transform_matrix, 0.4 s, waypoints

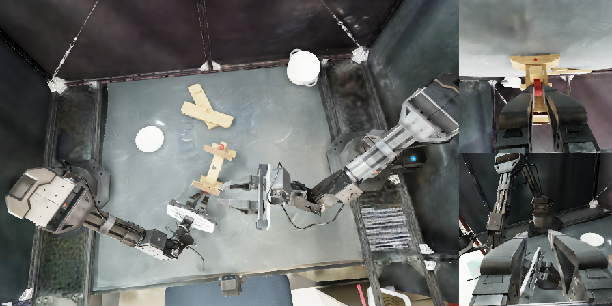R -108 -9 283, 17 98 3, 97 -17 -16, 26. L -61 53 59, 74 -40 -54, 47 88 -1, 8. Camera -222 -22 923, 31 -2 -95, -10 -99 -2
right matrix: 0.154 0.973 0.174 -0.108 -0.060 -0.166 0.984 -0.009 0.986 -0.162 0.033 0.283; gripper: 0.026
left matrix: -0.477 0.474 0.740 -0.061 0.251 0.880 -0.402 0.053 -0.842 -0.006 -0.539 0.059; gripper: 0.008

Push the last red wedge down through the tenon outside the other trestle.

right matrix: 0.155 0.972 0.174 -0.108 -0.061 -0.167 0.984 -0.009 0.986 -0.164 0.033 0.283
left matrix: -0.519 0.475 0.711 -0.057 0.272 0.880 -0.390 0.049 -0.810 -0.009 -0.586 0.060; gripper: 0.000
